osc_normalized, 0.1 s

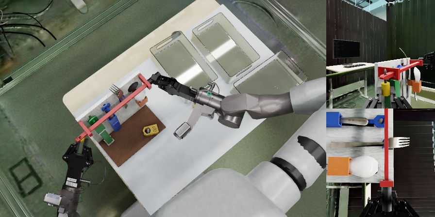R 419 -193 303, 90 43 -1, 1 1 100, 18. L 415 95 271, 55 -76 35, -81 -58 2, 15. Camera 109 34 1206, 23 -20 -95, -64 -77 0

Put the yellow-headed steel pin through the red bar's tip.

[0.000, 0.000, 0.000, 0.000, 0.000, 0.000, 1.00, 0.001, 0.003, 0.011, 0.000, 0.000, 0.000, 1.00]
